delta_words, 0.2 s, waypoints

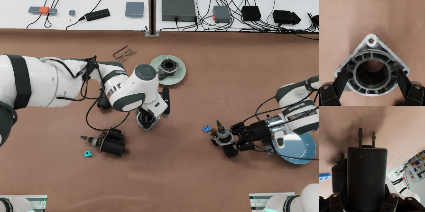R 309 870 284, -89 41 -20, -1 -45 -89, 62. L -33 898 403, -1 100 0, 2 0 -100, 80. Camera 951, 3 89 46, 100 -3 0

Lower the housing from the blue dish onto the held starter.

R close 40 L right 1 away 1 tipaway 0 close 13
